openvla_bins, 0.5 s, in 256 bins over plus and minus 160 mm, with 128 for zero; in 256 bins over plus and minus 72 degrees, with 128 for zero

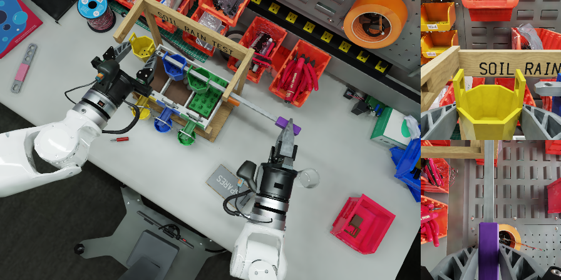R 173 -26 646, 25 -95 17, 0 -17 -98, 18. L -155 -212 707, 50 -80 35, 86 50 -8, 49. Camera 921, 0 -18 -98

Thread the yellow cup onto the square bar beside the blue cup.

121 124 129 128 128 128 0 136 133 127 128 128 128 112
